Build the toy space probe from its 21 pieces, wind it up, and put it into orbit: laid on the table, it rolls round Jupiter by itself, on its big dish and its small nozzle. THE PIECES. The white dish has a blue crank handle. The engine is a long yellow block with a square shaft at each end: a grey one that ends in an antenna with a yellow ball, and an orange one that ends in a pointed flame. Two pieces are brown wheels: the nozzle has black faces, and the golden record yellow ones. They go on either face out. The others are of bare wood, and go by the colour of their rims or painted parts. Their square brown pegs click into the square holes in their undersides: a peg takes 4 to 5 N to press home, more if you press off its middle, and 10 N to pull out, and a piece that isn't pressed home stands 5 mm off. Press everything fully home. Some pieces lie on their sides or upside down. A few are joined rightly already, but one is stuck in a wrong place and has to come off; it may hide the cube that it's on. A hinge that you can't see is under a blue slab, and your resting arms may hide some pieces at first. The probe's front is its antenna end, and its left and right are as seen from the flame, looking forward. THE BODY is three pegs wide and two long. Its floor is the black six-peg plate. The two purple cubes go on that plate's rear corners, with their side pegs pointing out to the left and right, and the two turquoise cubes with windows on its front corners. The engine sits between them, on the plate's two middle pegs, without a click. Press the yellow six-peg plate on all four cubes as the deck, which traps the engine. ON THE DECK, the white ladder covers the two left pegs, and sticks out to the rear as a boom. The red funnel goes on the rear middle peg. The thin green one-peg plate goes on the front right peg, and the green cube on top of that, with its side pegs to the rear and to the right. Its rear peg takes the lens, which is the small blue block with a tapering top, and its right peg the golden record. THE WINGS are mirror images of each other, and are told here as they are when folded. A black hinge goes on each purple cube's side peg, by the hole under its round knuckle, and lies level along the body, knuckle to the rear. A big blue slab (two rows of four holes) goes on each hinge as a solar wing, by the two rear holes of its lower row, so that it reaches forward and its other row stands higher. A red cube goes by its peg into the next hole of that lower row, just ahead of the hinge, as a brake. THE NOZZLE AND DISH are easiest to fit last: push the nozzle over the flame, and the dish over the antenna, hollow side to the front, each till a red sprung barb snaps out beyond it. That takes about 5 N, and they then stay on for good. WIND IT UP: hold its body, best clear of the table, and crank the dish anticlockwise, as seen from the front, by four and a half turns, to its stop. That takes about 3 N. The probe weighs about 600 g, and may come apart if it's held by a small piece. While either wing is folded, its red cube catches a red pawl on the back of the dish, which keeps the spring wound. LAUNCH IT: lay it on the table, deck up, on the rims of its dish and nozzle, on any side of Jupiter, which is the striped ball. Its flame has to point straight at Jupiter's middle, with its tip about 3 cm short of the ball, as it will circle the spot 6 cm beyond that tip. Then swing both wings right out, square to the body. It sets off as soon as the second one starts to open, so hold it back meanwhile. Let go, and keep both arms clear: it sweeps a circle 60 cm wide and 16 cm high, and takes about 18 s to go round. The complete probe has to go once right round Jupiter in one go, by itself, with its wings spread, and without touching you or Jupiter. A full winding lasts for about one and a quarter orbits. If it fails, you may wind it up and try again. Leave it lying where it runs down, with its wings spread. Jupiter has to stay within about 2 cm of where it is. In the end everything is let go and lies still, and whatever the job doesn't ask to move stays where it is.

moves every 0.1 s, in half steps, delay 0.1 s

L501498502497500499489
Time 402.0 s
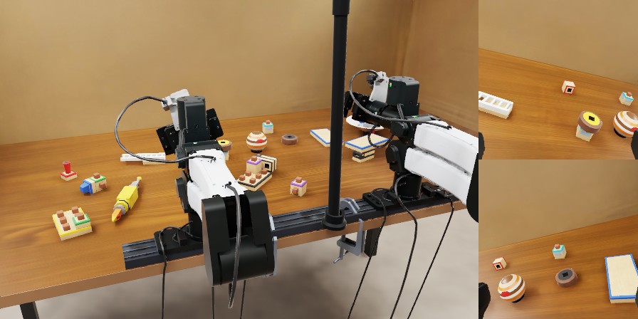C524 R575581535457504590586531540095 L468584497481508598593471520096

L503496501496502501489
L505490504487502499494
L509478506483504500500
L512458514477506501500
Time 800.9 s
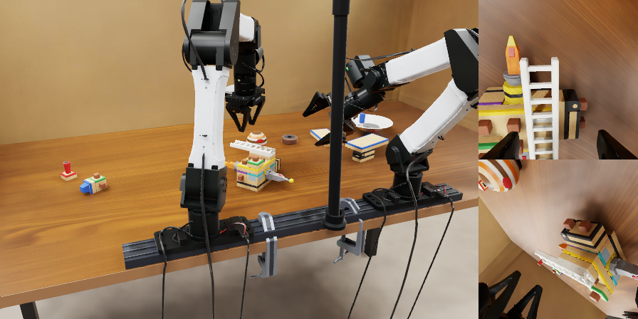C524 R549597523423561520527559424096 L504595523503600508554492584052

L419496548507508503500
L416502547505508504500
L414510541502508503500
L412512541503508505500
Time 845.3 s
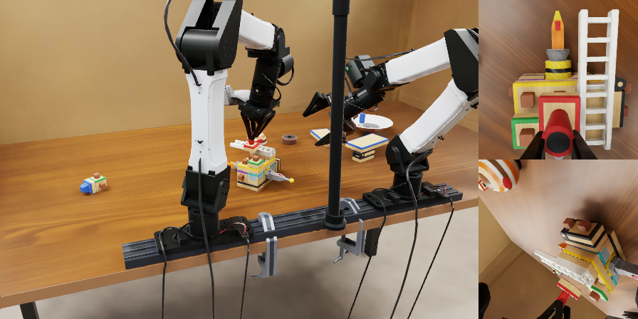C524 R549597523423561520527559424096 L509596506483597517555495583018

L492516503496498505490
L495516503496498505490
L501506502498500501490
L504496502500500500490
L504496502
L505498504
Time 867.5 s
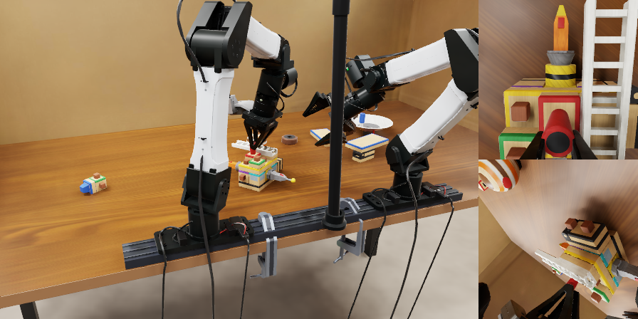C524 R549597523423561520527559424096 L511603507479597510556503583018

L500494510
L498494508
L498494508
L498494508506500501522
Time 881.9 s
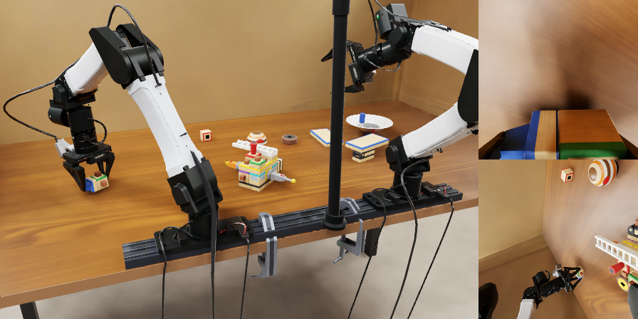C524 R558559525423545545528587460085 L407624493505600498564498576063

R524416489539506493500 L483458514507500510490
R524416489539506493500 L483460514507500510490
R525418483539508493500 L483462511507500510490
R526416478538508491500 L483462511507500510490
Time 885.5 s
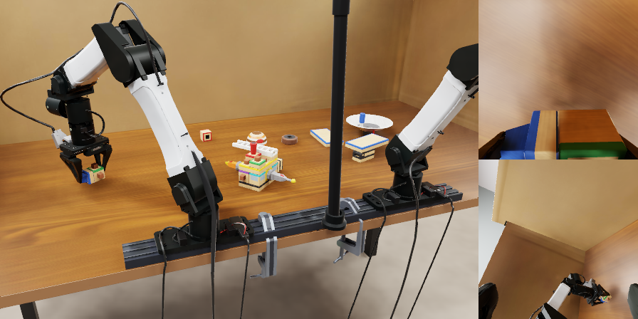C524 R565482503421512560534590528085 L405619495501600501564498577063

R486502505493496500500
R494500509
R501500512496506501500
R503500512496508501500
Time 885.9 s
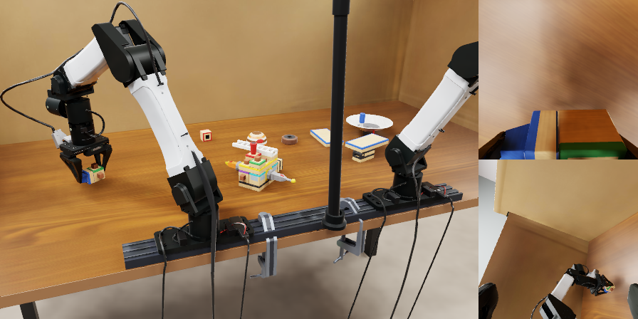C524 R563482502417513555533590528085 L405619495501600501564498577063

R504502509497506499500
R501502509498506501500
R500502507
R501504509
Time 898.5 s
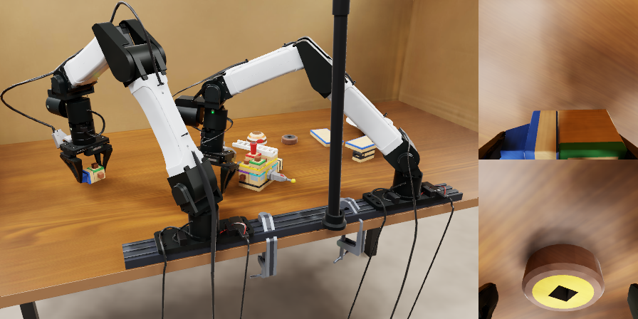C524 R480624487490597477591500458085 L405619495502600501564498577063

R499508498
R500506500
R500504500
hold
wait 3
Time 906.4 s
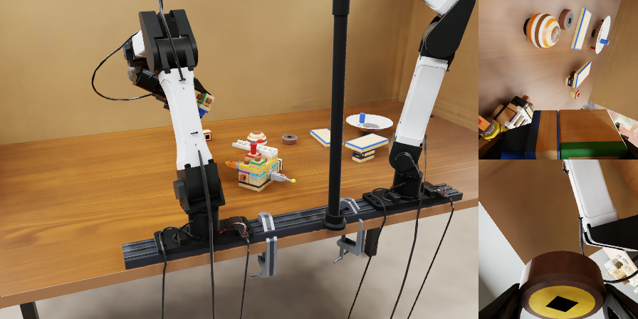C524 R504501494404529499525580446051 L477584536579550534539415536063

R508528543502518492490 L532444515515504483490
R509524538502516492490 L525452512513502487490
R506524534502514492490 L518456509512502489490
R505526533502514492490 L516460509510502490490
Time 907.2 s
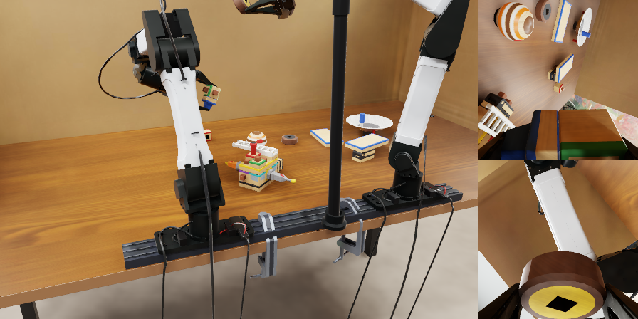C524 R502513499408540504530575442051 L482579537584543534532411533063

R503514529503512493490 L513468508510502493490
R502518528503512493490 L513466508511502495490
R502518528503512493490 L513468508511502495490
R504512527504512495490 L513468508510502493490
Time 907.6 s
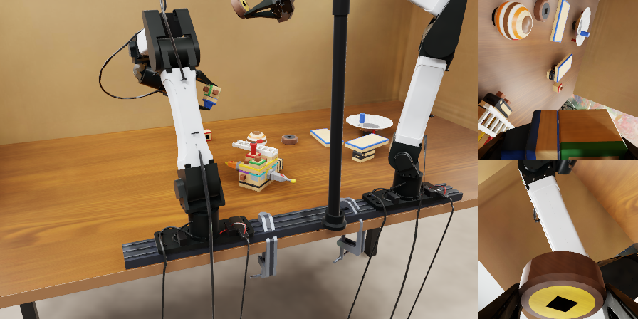C524 R502516500409542504532574441051 L482579537584543534532411533063

R505502525503510498490 L513470508510502493490
R507498524504510499490 L513470508508502494490
R506498523504510499490 L512472507508502494490
R506498520504508499490 L510472508509502496490
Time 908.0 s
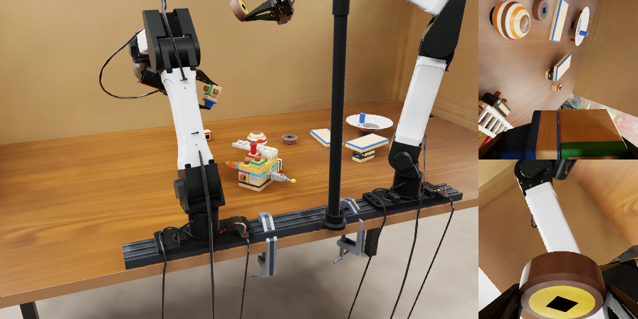C524 R502518501410544505532573440051 L482579537584542534531411533063

R506494520504508499490 L510472508509502496490
R506494520504510499490 L510472508509502496490
R506494520504508499490 L510472508509502496490
R507494522504508499490 L508472509511502495490
R506492520504508499490 L510472508509502496490
R506492520504508499490 L508474509509502496490
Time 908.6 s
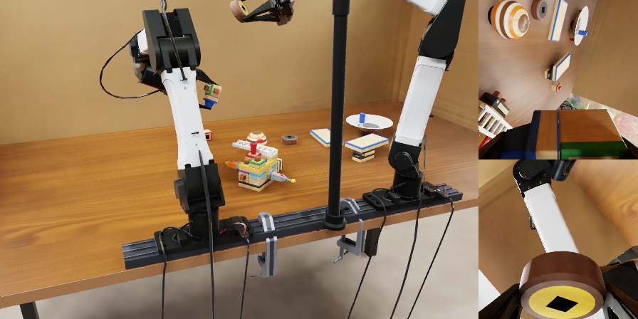C524 R501518501410544505533573440051 L483578537584542534531411532063

R508492519506508501490 L507474507509502496490
R508488519506508501490 L506476508509502496490
R510488518506508501490 L506478508508502497490
R508488519506508501490 L506478505508502497490
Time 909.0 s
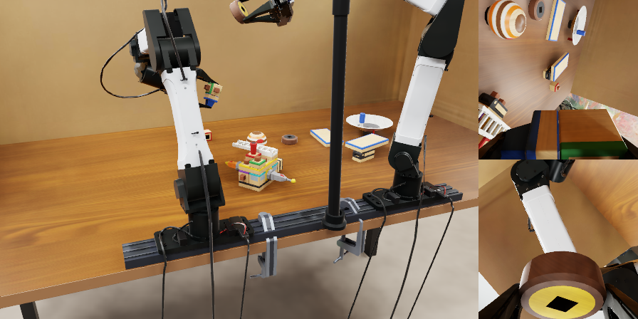C524 R501519501411545505533573440051 L483578538585541534531410532063

R508488519506508501490 L506480505508502497490
R508488519506508501490 L506482505508502497490
R508488519506508501490 L506482505508502497490
R508488519506508501490 L506482505508502497490
R508486516504508502490 L506482505508502497490
R505486511505506504490 L506482505508502497490
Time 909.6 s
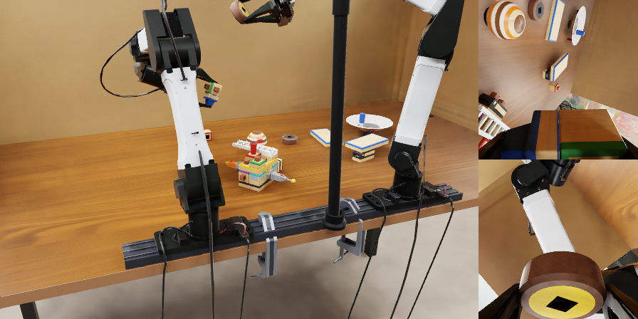C524 R502519503411545507532573439051 L483577538585541534531410531063

R504488507 L505484504506502498490
R505488504 L504488502
R504488502 L501492502
R504488502 L501496502
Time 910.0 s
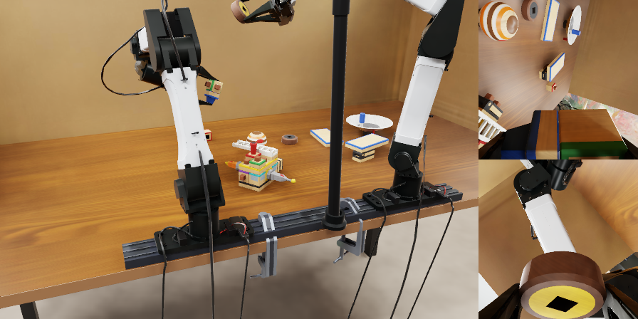C524 R502519503411545508532573439051 L483576538585539535530409529063

R504488502 L501496502
R503488501
R503488501
R503488501
R503488501
R504488499
R504488499
R498518508501502494490
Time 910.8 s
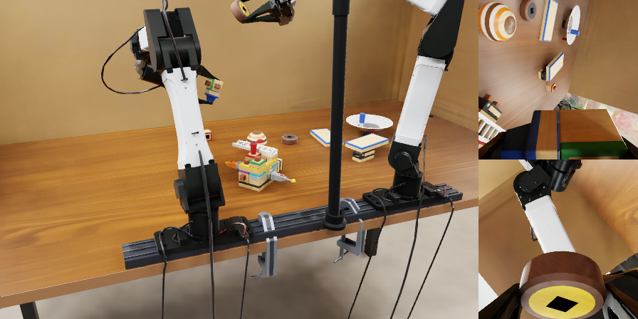C524 R502519504411545509531573439051 L484575539585539535530409528063

R492546517498502487490
R487574523495504479490
R485574520495502479490
R486588519495502475490
R491592518496502473490
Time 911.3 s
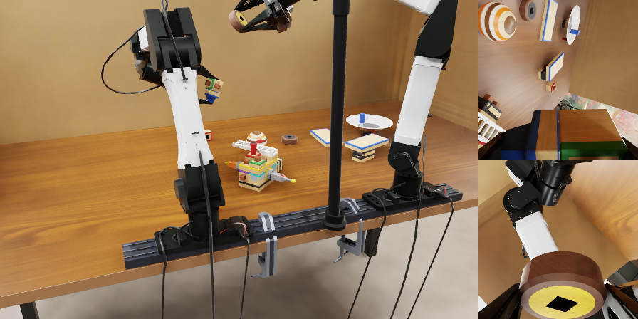C524 R500525506415551510535570438051 L484575539585539535530409528063

R490602521496502469490
R492584517498502475490
R495586518498500475490
R498590516498500472490
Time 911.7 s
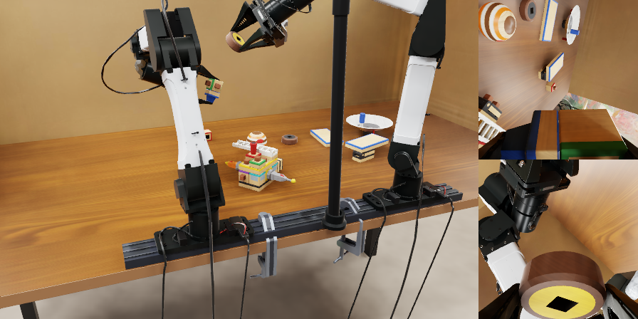C524 R499537509421561510542564436051 L484575539585539535530409528063

R500604517496498469490
R499588513498498475490
R503588512496498473490
R508590509498498472490
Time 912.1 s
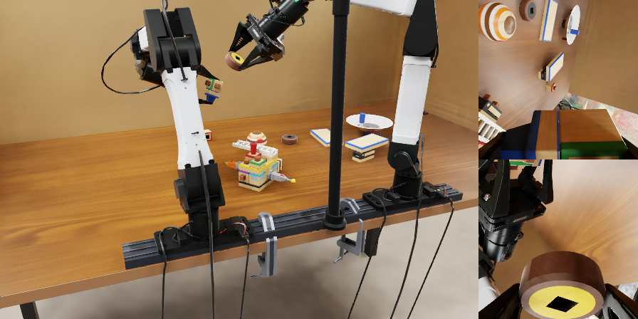C524 R499549511429570508550558436051 L484575539585539535530409528063

R510606510496496469490
R508588509496498473490
R513588508495496472490
R516590506495496472490
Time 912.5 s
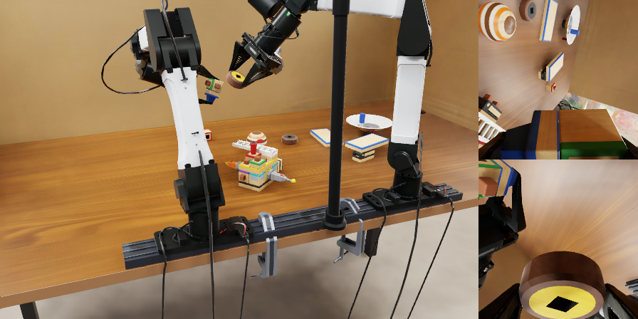C524 R499560513437578507557551435051 L484575539585539535530409528063

R519606506495496467490
R517586503496496473490
R519578504499494474490
R523574506504492473490
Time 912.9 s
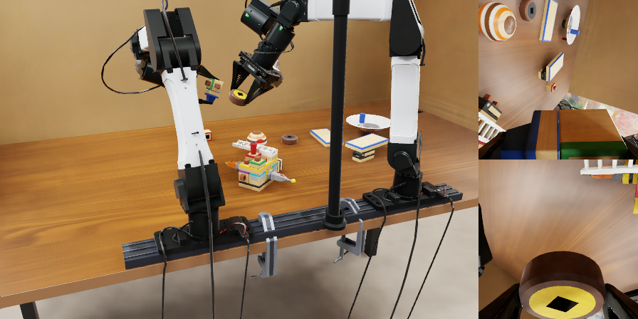C524 R501572514448585504564542436051 L484575539585539535530409528063

R520562508510488476490
R515548512518484480490
R506512515529480490490
R498490516537478494490
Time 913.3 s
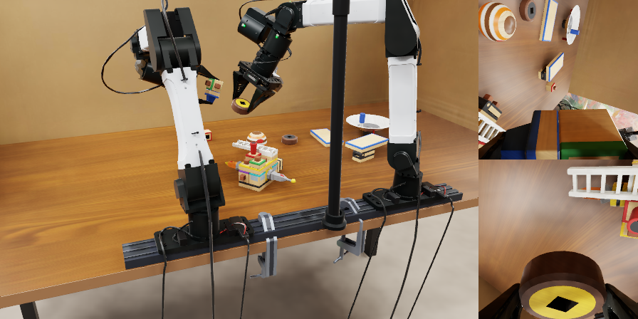C524 R502577516455589506571540442051 L484575539585539535530409528063

R491476516542476498490
R486464512546474500490
R482456510550472502490
R483450511553472503490
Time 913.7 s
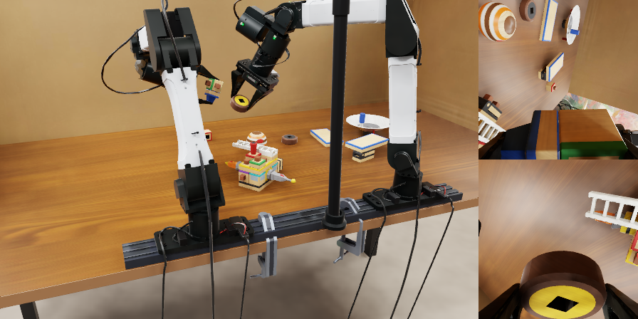C524 R501577519455588516576547456051 L484575539585539535530409528063

R486446512553474500490
R492448510554476497490
R490452510554476495490
R491452508554476495490
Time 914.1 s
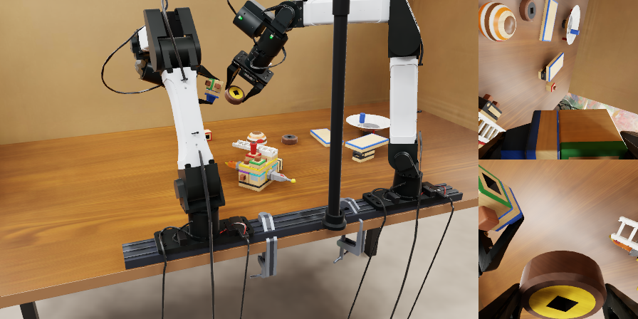C524 R497571522452581533581556482051 L484575539585539535530409528063

R494456509555478492490
R497460507555480489490
R501468504553482486490
R502474503553484481490
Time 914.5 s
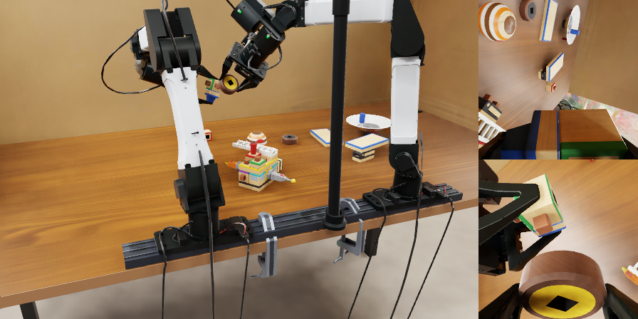C524 R494565524448571547583556506051 L484575539585539535530409528063

R504474502553486478490
R504474499553486478490
R504478499553488478490
R509482499554490476490
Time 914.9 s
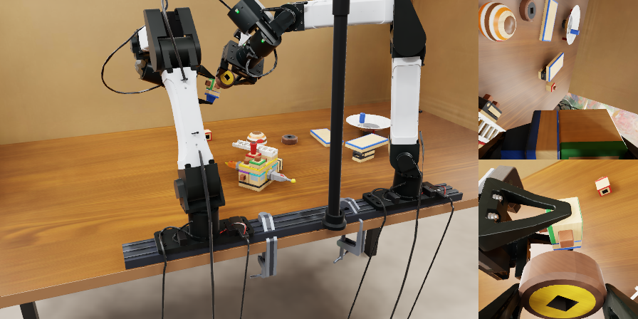C524 R491562525449562560585546525051 L484575539585539535530409528063

R512484497551492472490
R514486495550494471490
R513494494549494469490
R514506493548496465490
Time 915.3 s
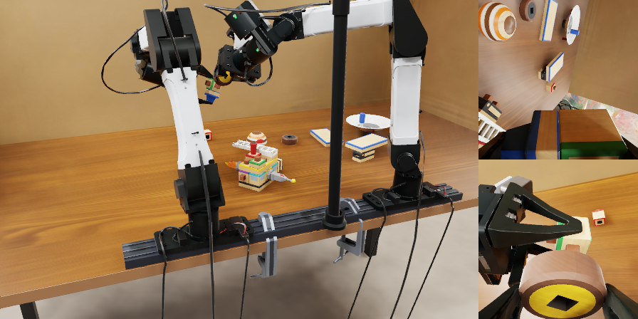C524 R490560525452551571588528539051 L484575539585539535530409528063

R514522493545498462490
R513530494539498464490
R511530495527500469490
R508534497520500472490
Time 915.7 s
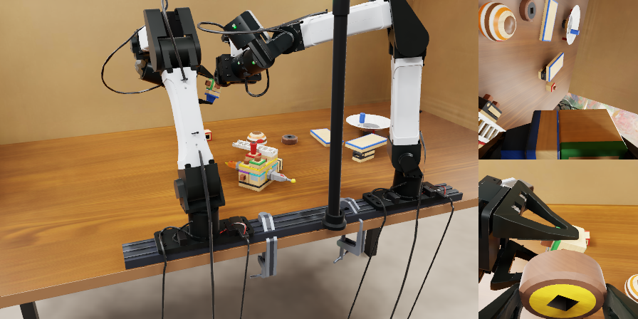C524 R491561525457542580589507545051 L484575539585539535530409528063

R503534498516500477490
R501538497513500479490
R499538496509500482490
R498534497507498486490
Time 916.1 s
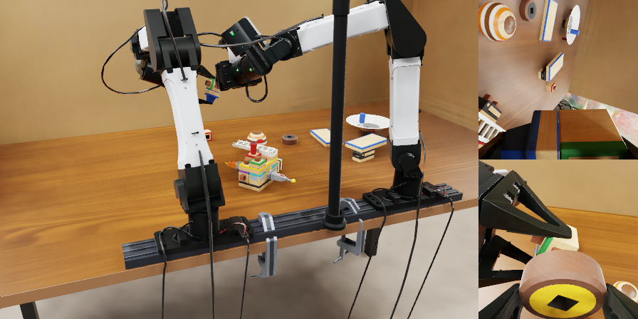C524 R491564526460539583589496544051 L484575539585539535530409528063

R497532499507498488490
R497530499505498489490
R498530501503500491490
R498526501502500492490
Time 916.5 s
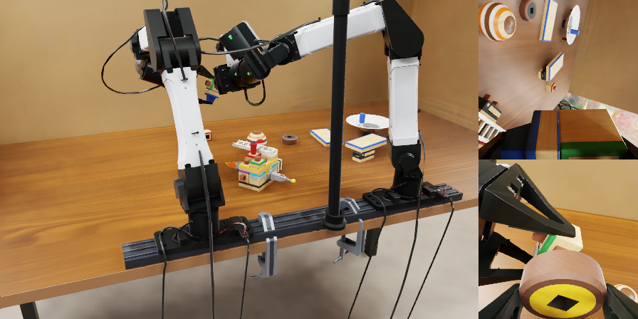C524 R490565527460538583589493545051 L484575539585539535530409528063

R502524499502500492490
R502522499501500494490
R502520499
R503522498
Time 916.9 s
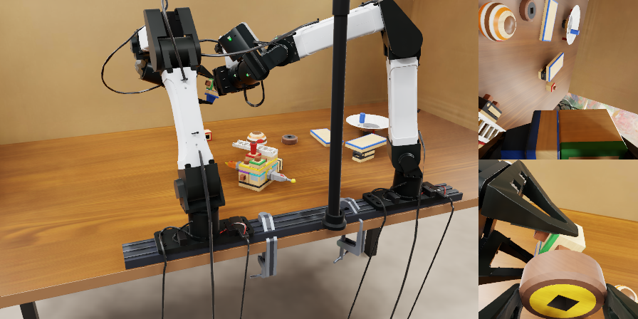C524 R490566527460538584588491546051 L484575539585539535530409528063

R503522498500502493490
R503522498500502493490
R503520498
R503518498
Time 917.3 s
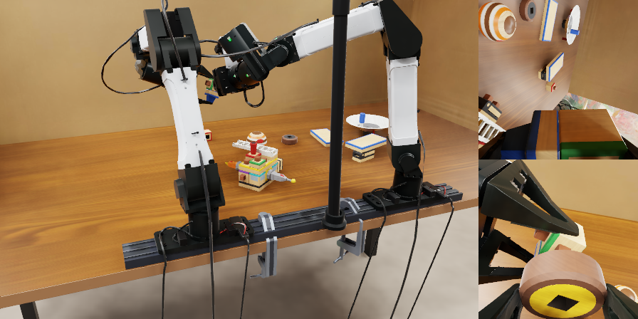C524 R490566527460538584588491546051 L484575539585539535530409528063

R503518498
R503518498
R503518498
R503516498
R503518498
R503516498
R503514498
R502514496
R503514498
R502512499
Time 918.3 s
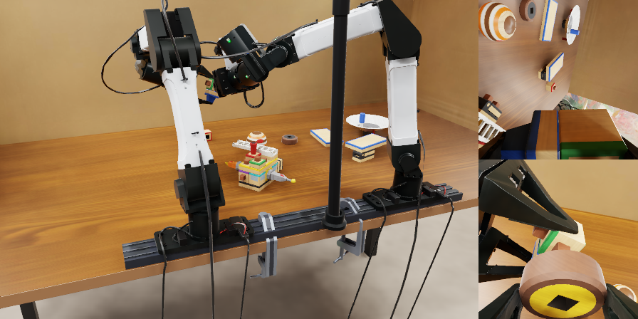C524 R490567527461538584589490545051 L484575539585539535530409528063

R502512499
R502512496
R502510496
R502510496
R502510499
R502510499
R501510497
R501510497
R501510497
R502510496
R502508496
R502510496
R503514498
R505520497
R504520495
R502514496
R499502498
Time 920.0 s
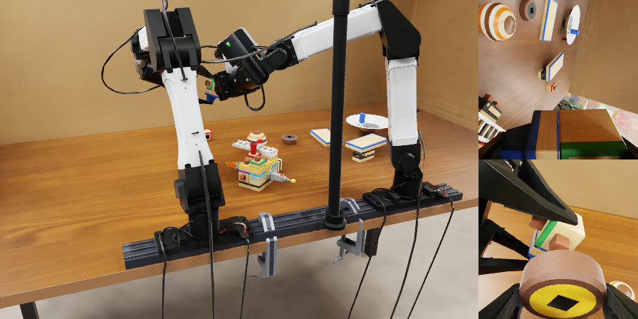C524 R491569527462539584588488545051 L484575539585539535530409528063

R498496501
hold
R496496498
R498496497
R498496497
R496496498
R497496499
R496496498
R496496498
R496496498
R496496498
R496496498
R499496498
R497494499
R497494499
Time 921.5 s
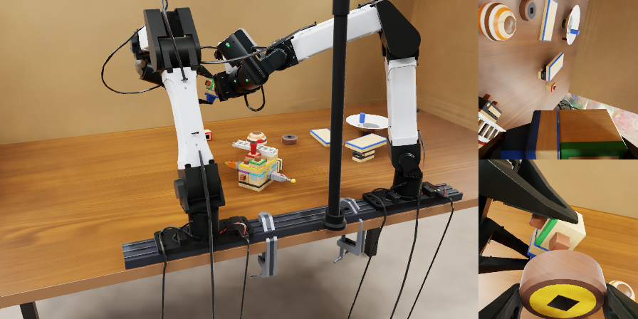C524 R491569527463540584588488545051 L484575538585539535530409528063

R498494501
R498494501 L501500497
R499494498 L504500495
R499492498 L507500488497504499490
R498492501 L510500483497504499490
R498494501 L508500487
R497492499 L509502489501506502490
R497492499 L510502483500506500490
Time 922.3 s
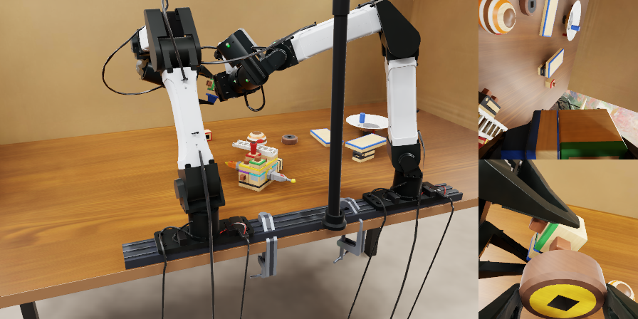C524 R491569527463540584588487545051 L485575537586539533530409530063

R497492499 L510502486501506502490
R498492501 L505502489501506502490
R497492499 L505502489
R497494499 L504502495
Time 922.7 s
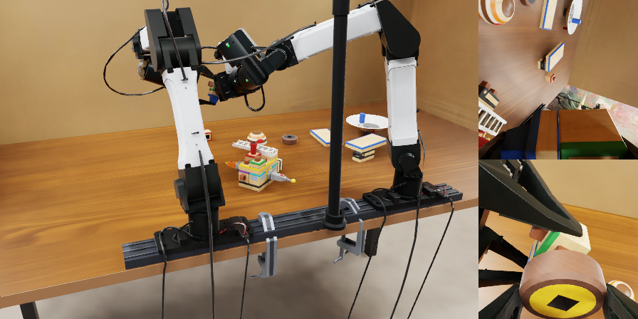C524 R491569527463540584588488545051 L486575535587539530529409531063

R497494499
R498494501
R498494501
R497494499
R497494499
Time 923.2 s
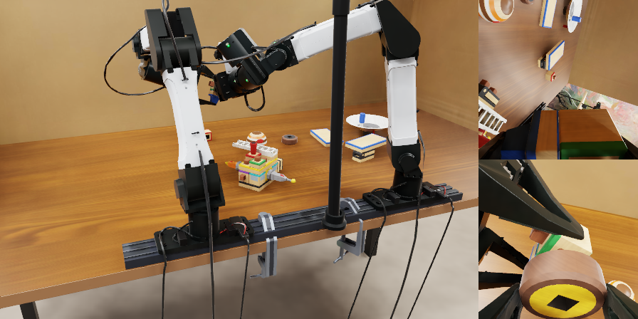C524 R491569527463540584588488545051 L486575535587539530530409530063

R497494499
R497494499
R497494499
R497494499
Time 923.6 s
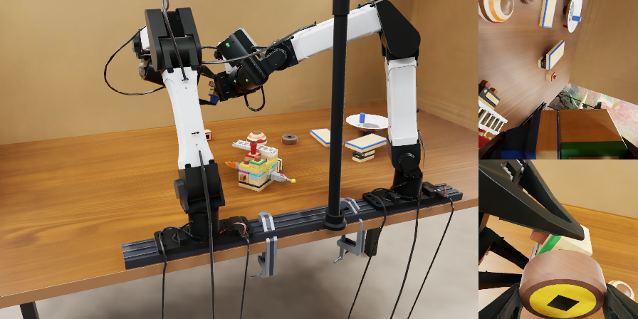C524 R491569527463540584588488545051 L486575535587539529530409529063

R500494500
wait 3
L499498498
L497494499502498499490
L498494501
L497494499
L499494498
L499494498
L499494498
L499494498
L499494498
L499494498
L499494498
L499494498
L499496498
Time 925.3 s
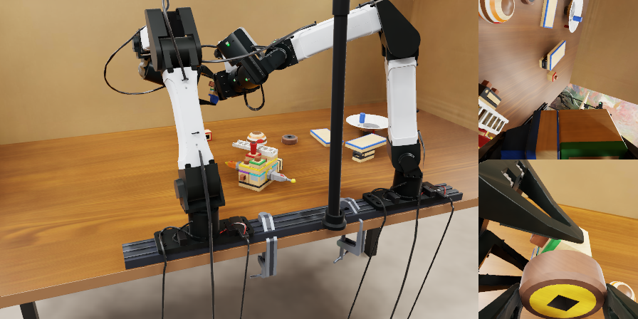C524 R491568527463539584589488545051 L486575535587539530531409529063

hold
hold
hold
hold
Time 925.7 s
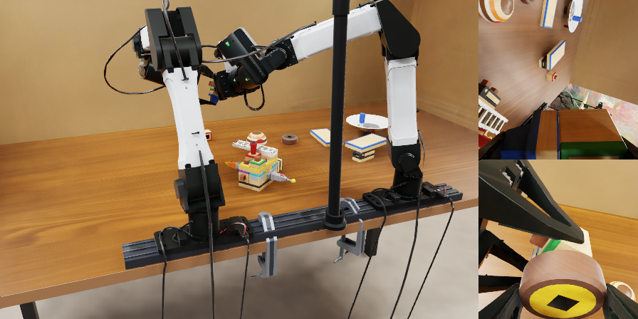C524 R491568527463539584589488545051 L486574534587539530531409529063

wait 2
L502498499499500498490
L502498496496500498490
L502498496
L501498494
L503498493
L506498491
L507496488499502498490
L505492489
L504492492499504498490
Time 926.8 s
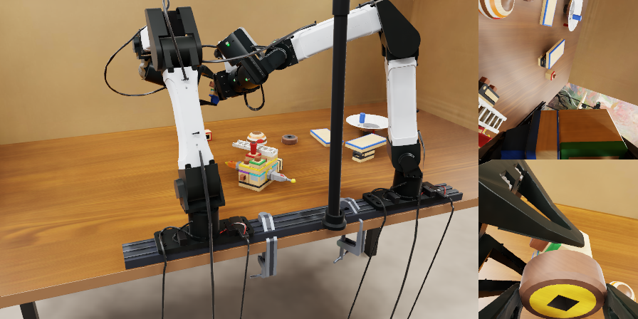C524 R491568527463539584589488545051 L487575533587539529530410531063

L503494493
L502494499
L501494502
L501494502
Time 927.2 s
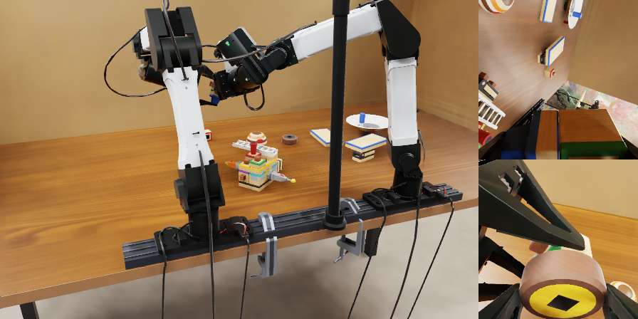C524 R490568527462539584589489545051 L487574532588538528529410532063

L501494502
L501494502
L501494502
L501496502
R498504501
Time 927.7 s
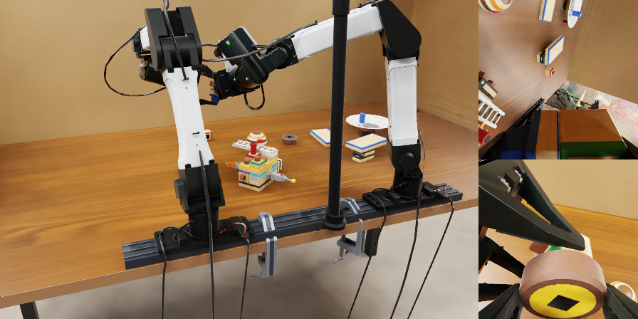C524 R490568526462539584588489545051 L487574532588538528529410531063

R498506501
R498506501
R498506501
R499506503
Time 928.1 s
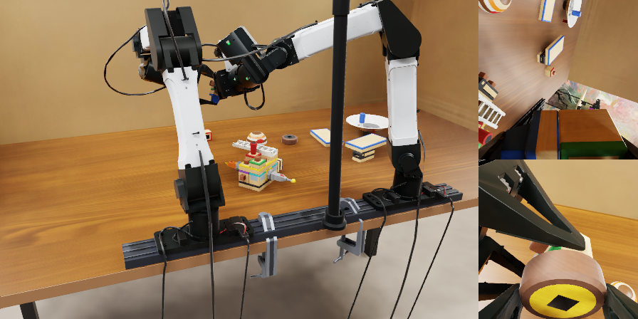C524 R490568526462539584588489545051 L487574532588538528530409530063

R499506503
R499506503
R499508503
R498506501
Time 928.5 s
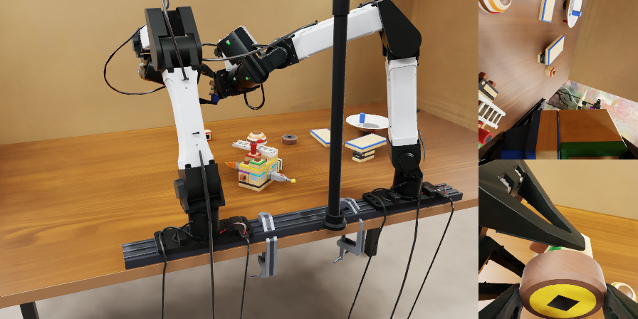C524 R490567526462539584589489545051 L487573532588538528530409530063

R498504504496506498490
R496500505493512497490
R496502512494514499490 L503500498
R496508519499514503490 L506502491494500499490
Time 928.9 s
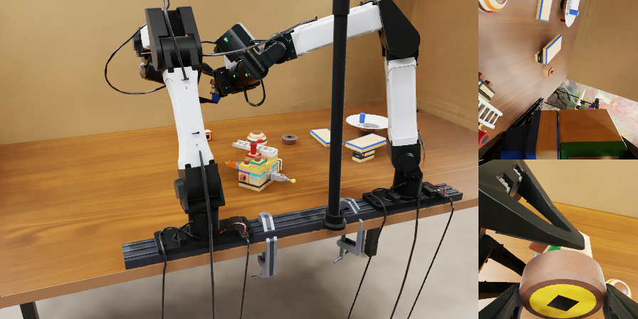C524 R491567526464541584589488544051 L488573532588537528529409530063

R500510524503512505490 L512502485492502498490
R503512529509512503490 L515500480490504500490
R504512534506518501490 L518498476489504498490
R505514540501522497490 L523498470486506497490
